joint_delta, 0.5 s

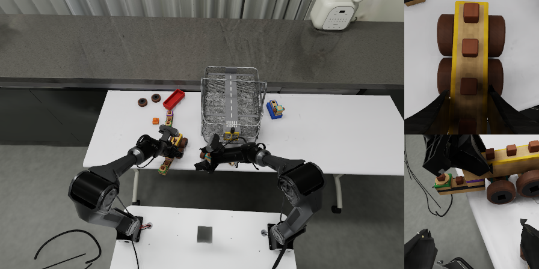R joints 31 101 -48 91 44 -109, 261 30 112, 9 85 -52, 93 -25 -25, 80. L joints -23 88 -45 3 27 -6, 310 165 85, 41 -13 -90, -32 -95 -1, 31. Camera -130 -2 938, 52 3 -85, 5 -100 -1

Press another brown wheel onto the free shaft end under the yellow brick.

R500500500500500500501 L501506492486480509486
